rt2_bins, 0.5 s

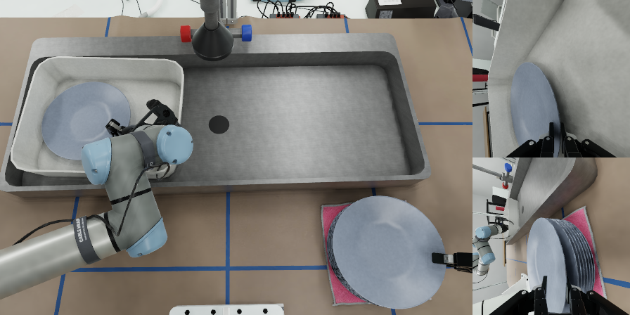R 212 -469 101, 17 82 -55, -12 -54 -83, 32. L 542 287 42, 38 63 -68, -35 -59 -73, 12. Camera 193 -13 801, 35 -2 -94, -2 -100 2

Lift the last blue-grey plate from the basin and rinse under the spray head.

0 124 110 129 85 137 126 162 123 117 191 178 98 102 254
